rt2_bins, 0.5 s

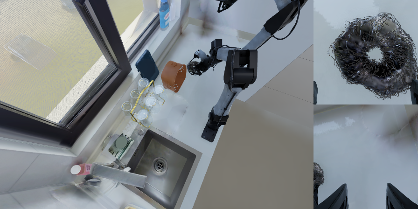R 244 -339 303, 41 -10 -91, -25 -97 -1, 42. L 234 -92 48, 51 -10 -85, -24 -97 -3, 98. Camera 124 560 818, 27 -33 -91, -87 -49 -8

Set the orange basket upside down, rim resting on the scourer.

0 128 128 128 128 128 128 147 140 146 161 101 148 187 0
